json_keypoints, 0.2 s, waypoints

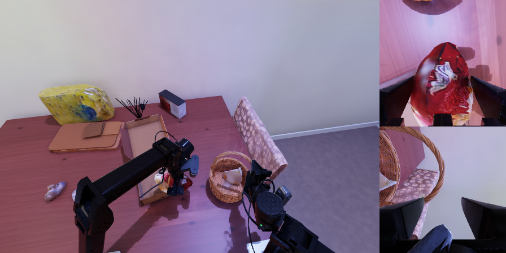R 243 -252 248, 99 -10 -11, 11 -7 99, 60. L 283 10 110, 4 -9 -99, -99 12 -5, 85. Camera -68 -28 801, 69 -3 -72, -7 -100 -3
{"right": {"points": [124.4, -240.1, 261.6, 238.7, -249.5, 208.2, 247.3, -255.3, 287.7]}, "left": {"points": [277.9, 20.9, 229.9, 231.2, 16.3, 107.7, 334.8, 3.4, 113.3]}}

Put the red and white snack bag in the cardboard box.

{"right": {"points": [124.4, -240.1, 261.9, 238.6, -249.5, 208.4, 247.2, -255.4, 287.9]}, "left": {"points": [301.8, 47.9, 233.5, 252.9, 45.2, 112.8, 351.7, 21.6, 116.1]}}
